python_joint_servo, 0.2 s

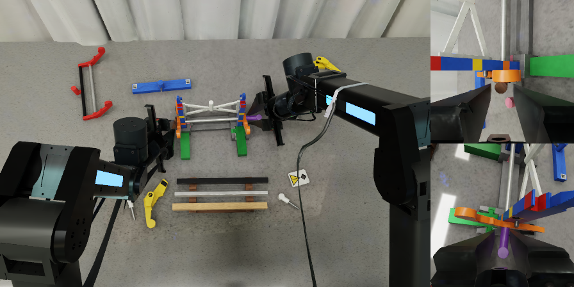R joints 8 142 96 -27 -31 94, 490 -89 65, 18 55 -81, 96 7 26, 20. L joints -10 133 55 41 16 -97, 480 115 73, 70 -39 -59, -64 0 -77, 25. Camera 148 36 761, 37 -4 -93, -9 -100 0
right.servo_j([0.137, 2.474, 1.673, -0.467, -0.536, 1.639])
right.gripper.move(0.020)
left.servo_j([-0.181, 2.322, 0.962, 0.709, 0.271, -1.701])
left.gripper.move(0.025)

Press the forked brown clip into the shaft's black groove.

right.servo_j([0.129, 2.475, 1.674, -0.457, -0.512, 1.663])
right.gripper.move(0.027)
